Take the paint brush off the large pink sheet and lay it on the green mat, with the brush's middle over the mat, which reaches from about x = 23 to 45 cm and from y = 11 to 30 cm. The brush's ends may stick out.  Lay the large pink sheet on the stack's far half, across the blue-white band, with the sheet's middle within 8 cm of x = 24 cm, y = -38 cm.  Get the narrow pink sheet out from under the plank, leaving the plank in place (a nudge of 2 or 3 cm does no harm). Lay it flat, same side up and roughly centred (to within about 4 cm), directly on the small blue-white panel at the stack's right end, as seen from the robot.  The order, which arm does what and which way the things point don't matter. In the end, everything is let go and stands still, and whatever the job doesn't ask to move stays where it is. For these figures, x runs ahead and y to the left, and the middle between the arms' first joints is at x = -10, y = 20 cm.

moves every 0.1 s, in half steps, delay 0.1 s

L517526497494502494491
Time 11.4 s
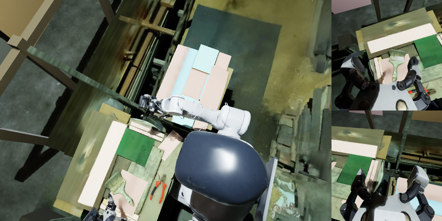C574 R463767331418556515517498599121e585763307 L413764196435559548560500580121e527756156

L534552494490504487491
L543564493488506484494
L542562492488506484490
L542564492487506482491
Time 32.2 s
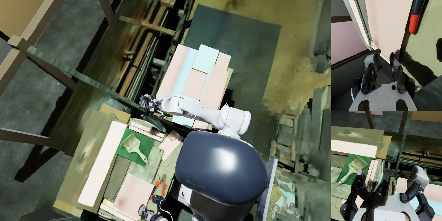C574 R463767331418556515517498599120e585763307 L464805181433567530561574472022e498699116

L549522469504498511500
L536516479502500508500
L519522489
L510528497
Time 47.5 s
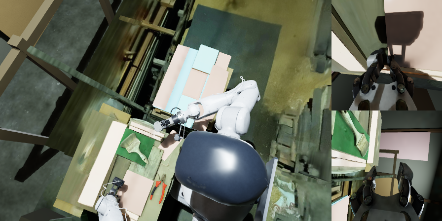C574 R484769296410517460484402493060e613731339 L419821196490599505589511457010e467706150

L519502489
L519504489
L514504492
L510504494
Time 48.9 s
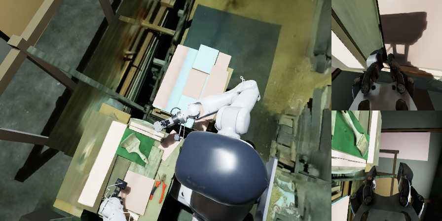C574 R484769296410517460484402493060e613731339 L423817194483598507589518458012e470703143

L553460492515496529500
L563482488512496521500
L568490481509496520500
L566490482509498523500
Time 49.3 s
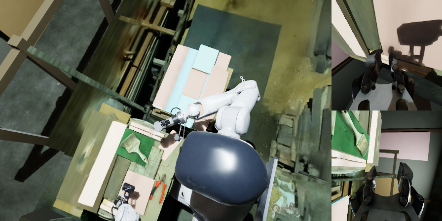C574 R484769296410517460484402493060e613731339 L432809191463592514584540463016e480698129

L577496480509498520500
L550500487507498512500e533504473
L551500484506496510506e532504476
L553490483508496521506
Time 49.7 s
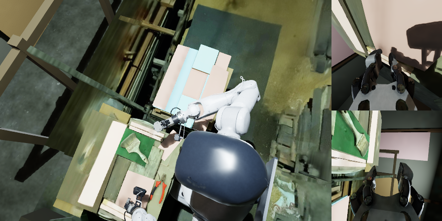C574 R484769296410517460484402493060e613731339 L444808188453586518579551466016e488698122

L574494479511496522500
L552502486506496510500
L552502481504496511500
L553492483509498523500
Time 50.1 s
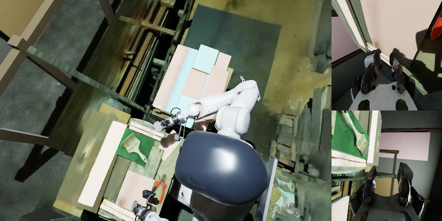C574 R484769296410517460484402493060e613731339 L454806185439576522571565472022e493699118

L579502476508498518500
L553504483505498509500
L548510488506498510506
L541508487508496518506
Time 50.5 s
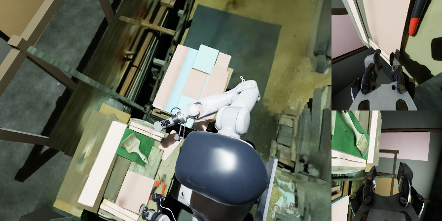C574 R484769296410517460484402493060e613731339 L465805181429566525562575477023e494702118

L554520485505498513500
L533514490503498510500
L518520494e511526503
L504524500e512522500
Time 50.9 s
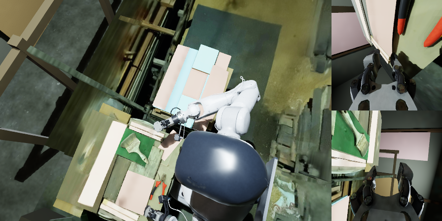C574 R484769296410517460484402493060e613731339 L472808179423558525555581481027e494709121

L498522501
L498516501
L497514502
L497514502
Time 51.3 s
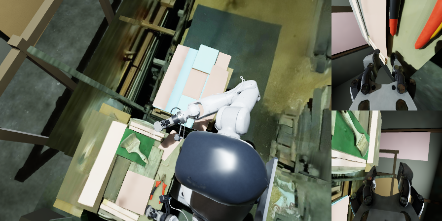C574 R484769296410517460484402493060e613731339 L473811179423558525555581481027e495713121

L497512502
L497512502e511512498
L495508503e513508495
L496504500
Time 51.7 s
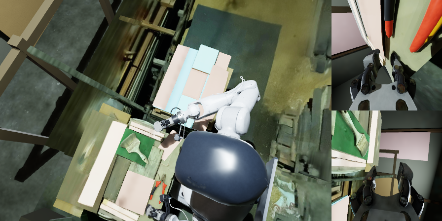C574 R484769296410517460484402493060e613731339 L474815179423558526555581482027e496715122

L496500500
L496498500
L496498500
L496498500
L496498500
L496498500
L496498500
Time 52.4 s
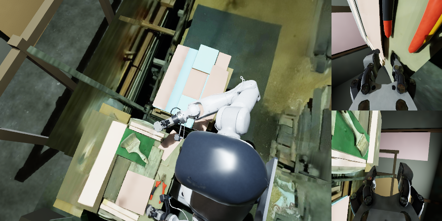C574 R484769296410517460484402493060e613731339 L474815179423558526555581482027e496715122

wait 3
L485502506
L476504510
L478500511
L483498510501502502500
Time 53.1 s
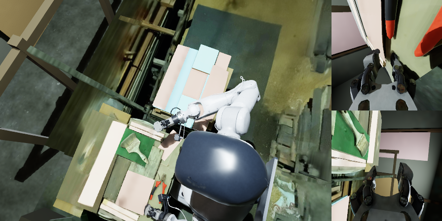C574 R484769296410517460484402493060e613731339 L471815180423558525555581482027e496715122

L483500510
L480500509
L486500508e508504498
L488500507e510504497
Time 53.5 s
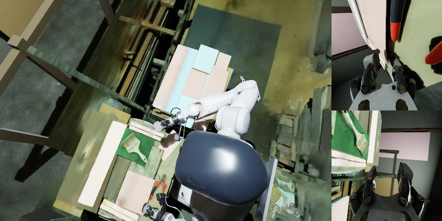C574 R484769296410517460484402493060e613731339 L468815181423558526555582481027e495715122

L489502502
L488500503
L487500505
L489498504499500503473
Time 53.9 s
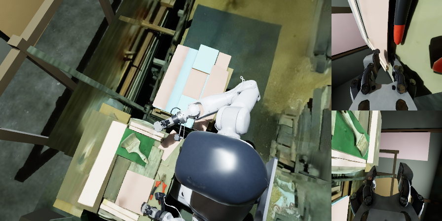C574 R484769296410517460484402493060e613731339 L466816182423558526555582481027e496715122

L495498503499500503473
L498500504500500500484
L499500503500500500495
L499500503500500500495
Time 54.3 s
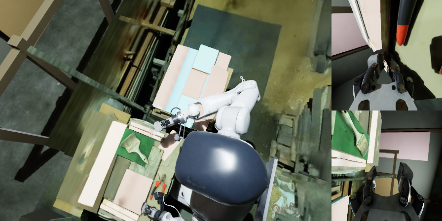C574 R484769296410517460484402493060e613731339 L465815182422557526554582481005e496716122

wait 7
L508500498502500503496
L514500496503500505496
L519502493503500505496
L519504493501500506496
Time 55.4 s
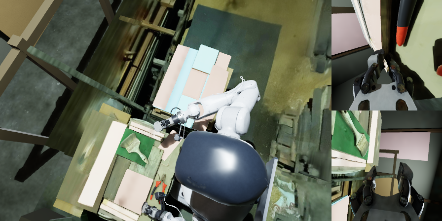C574 R484769296410517460484402493060e613731339 L465815183421555527552584482005e496717122

L519504493501500506496
L519504493503498505496
L515502494
L508502498500500500521e517502493
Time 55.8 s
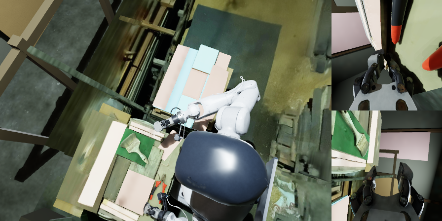C574 R484769296410517460484402493060e613731339 L468815182418550527548587484005e498720123

L503502498500500500521e514500492
L502500496500500500516
hold
hold
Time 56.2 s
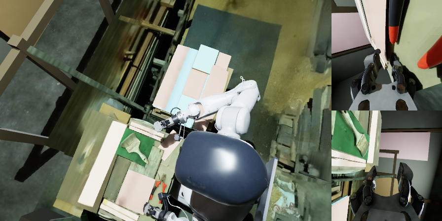C574 R484769296410517460484402493060e613731339 L469815182418550527548586484024e499720122

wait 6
L494502501
L489502504
L484502505500502500500
L483502507
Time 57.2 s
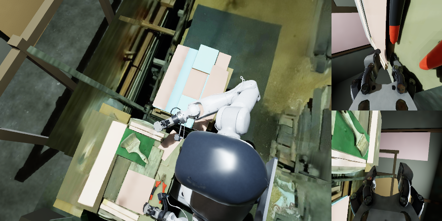C574 R484769296410517460484402493060e613731339 L468816182418551528548586484024e499720122

L481504504498502501500
L482504506
L489496504501502506500e511504496
L493488504503502510500e518506494
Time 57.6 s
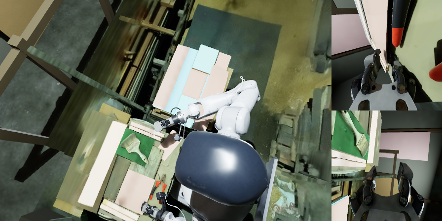C574 R484769296410517460484402493060e613731339 L465816183418550529547587484024e499720123

L498488497502500511495
L494486497503498512495
L488484503505498516493
L482480506506500518495
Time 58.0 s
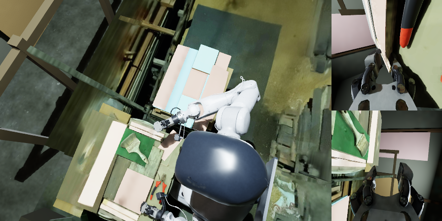C574 R484769296410517460484402493060e613731339 L464812184414541531539591486020e501721122

L481480507507500519493
L478480506507498519495e523518500
L489492504503498510500e521512497
hold
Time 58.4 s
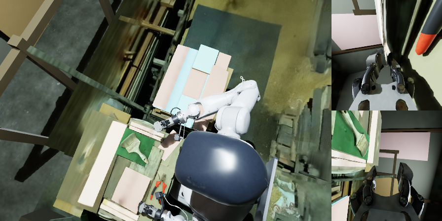C574 R484769296410517460484402493060e613731339 L460808185410529533527596490013e503724123

hold
hold
hold
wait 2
L491498505503502505500
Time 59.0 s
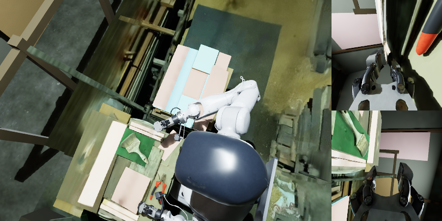C574 R484769296410517460484402493060e613731339 L460808185409528532526596490013e504725123

L483496510503504510500
L479494512504504511500
L476494514505502513500e516518504
L474496515502500508500e515514502
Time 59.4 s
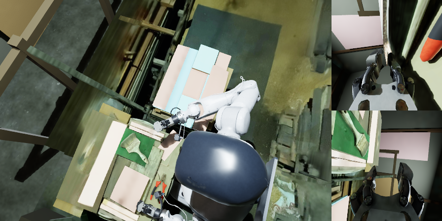C574 R484769296410517460484402493060e613731339 L457807187409521535520598492013e504727124

L477498512
L475496513
L472494516
L474496515
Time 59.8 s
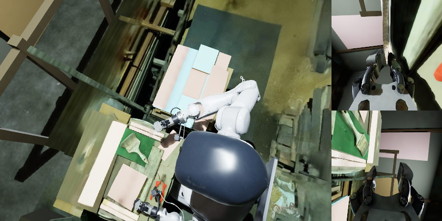C574 R484769296410517460484402493060e613731339 L452807190408520535518598492013e506728125

L478496513
L481496511e509506499
L488496507e514504496
L492500502
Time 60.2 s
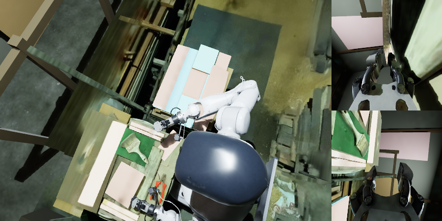C574 R484769296410517460484402493060e613731339 L448807193408519535518598493013e505729125

L490502503
L488498507
L483496507
L490496506
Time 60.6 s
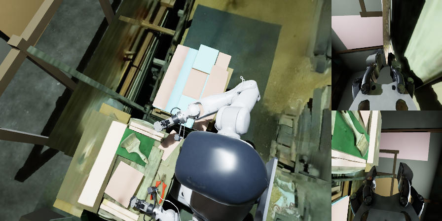C574 R484769296410517460484402493060e613731339 L447807193408520535518598492013e506730126

L495498503e506502499
hold
hold
hold
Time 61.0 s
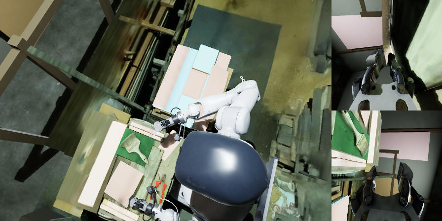C574 R484769296410517460484402493060e613731339 L446807194408519535518598493013e506730126

hold
L494502501498502497500
L487504505499504494500
L488498503
L490498503498502497500
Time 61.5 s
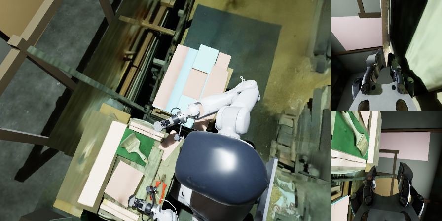C574 R484769296410517460484402493060e613731339 L444807194409522536520598492013e505729125

L489502504497502495500
L489498504
L489500504498502497500e506498494
L489502504499502494500e506494494
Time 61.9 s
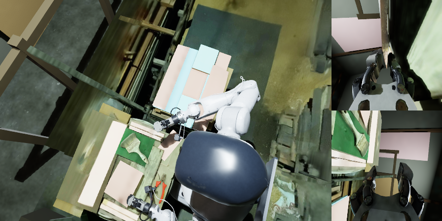C574 R484769296410517460484402493060e613731339 L443808195410525537523597490013e504728125

L488500500500500496500
L495498499499500498487
L496496500500500500487
L497496499
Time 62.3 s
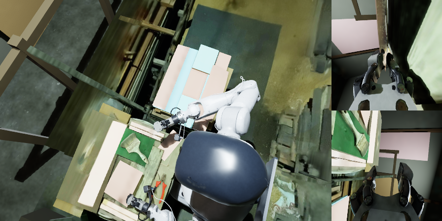C574 R484769296410517460484402493060e613731339 L442808196411528537526596489005e505728124

L497496499
L497498499
L496498500
L496498500
L497496499
L497496499
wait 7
L500464504502500503498
L502430508501500506498
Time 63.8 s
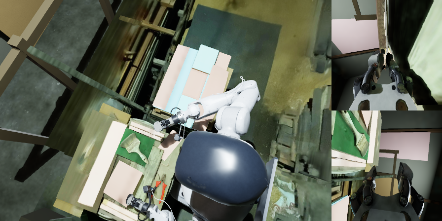C574 R484769296410517460484402493060e613731339 L441807196411527537525596489003e505727124

L505416520502500508498
L507418528504500507498
L509434550508514505498
L508446568512526505498
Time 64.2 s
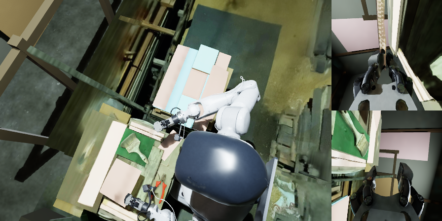C574 R484769296410517460484402493060e613731339 L442791200411522539520598491003e504721121

L502466573511526503498
L502482573510524501498
L503490563508522502498
L502494562508520502498e500522512
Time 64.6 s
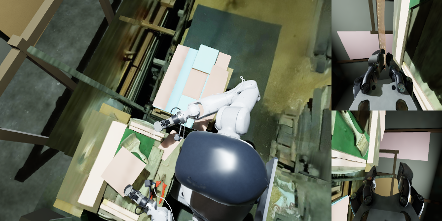C574 R484769296410517460484402493060e613731339 L443785214418517555517598496003e502720121

L501496569509522499498e500526516
L502496562509520499498
L501494560508520502498
L500492567508522502498
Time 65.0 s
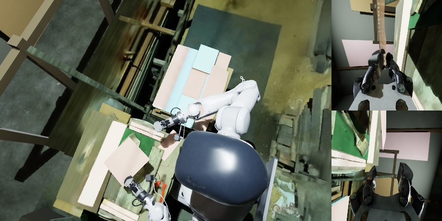C574 R484769296410517460484402493060e613731339 L443783228429512569516599499003e501725124

L500492563508520502498
L500494563507520500498
L503496563507520500498
L502494559508520502498
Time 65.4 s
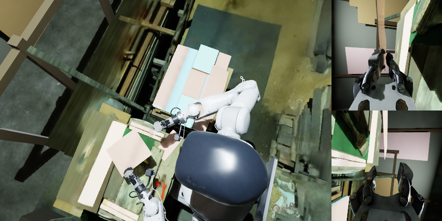C574 R484769296410517460484402493060e613731339 L444781241440507580516599503003e498729129

L503500536504512500498
L500500528503508501498
L503500533503510501498
L502500531504510500498
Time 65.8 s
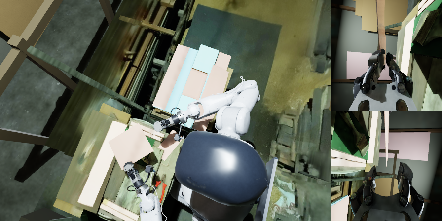C574 R484769296410517460484402493060e613731339 L444780249448503585515599506003e496732133

L503502524502508499498
L502502520502506499498
L504502519502506499498
L503502517502506499498
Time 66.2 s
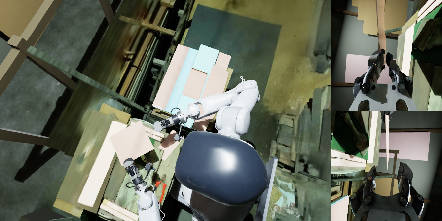C574 R484769296410517460484402493060e613731339 L444779254452501588516598507003e494733136

L503502517503506501498
L503502517
L503502512500504500498
L504502507
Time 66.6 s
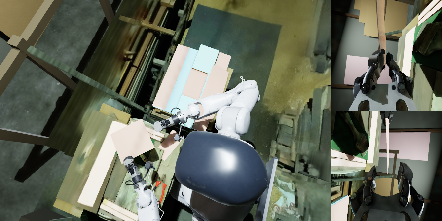C574 R484769296410517460484402493060e613731339 L444779257455500589516598508003e493734138

L501504502
L503504501
L503504501
L503504501
L503504501
L503504501
L503504501
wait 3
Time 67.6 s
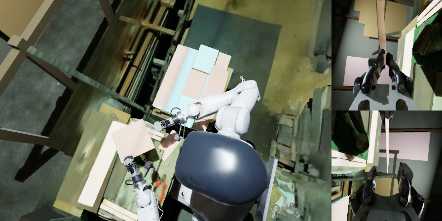C574 R484769296410517460484402493060e613732339 L444779257456500590516598508003e493734138

hold
R479506489503500501500
R459512478502500503500
R469506483
R470504485499502503490
R468506484501500502490
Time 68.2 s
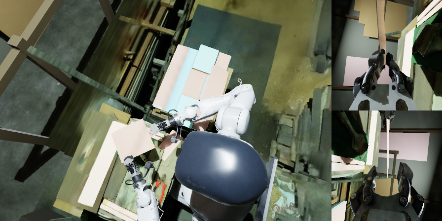C574 R479771293410517460485401492060e610737337 L444779257456500590516598508003e493734138

R466504483501500502494
R479502492
R483500494498500501489
R483502494500500500489
